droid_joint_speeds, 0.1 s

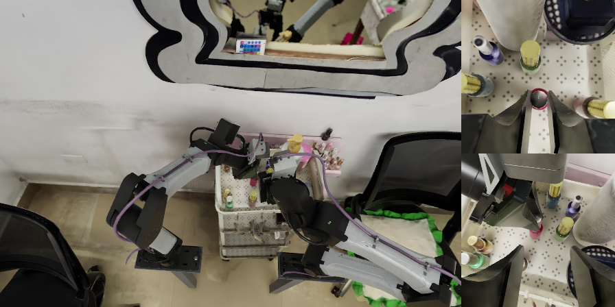R joints 63 42 42 -30 39 18, 198 -67 320, 87 30 -39, 33 -94 3, 50. L joints -29 84 57 -23 45 37, 255 -33 247, 5 -84 -54, -99 -9 5, 17. Camera -158 41 1016, 53 1 -85, 6 -100 2

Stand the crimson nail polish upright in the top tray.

[0.00, 0.00, 0.00, 0.00, 0.00, 0.00, 0.42, -0.01, 0.02, -0.05, 0.10, -0.02, 0.01, 0.99]
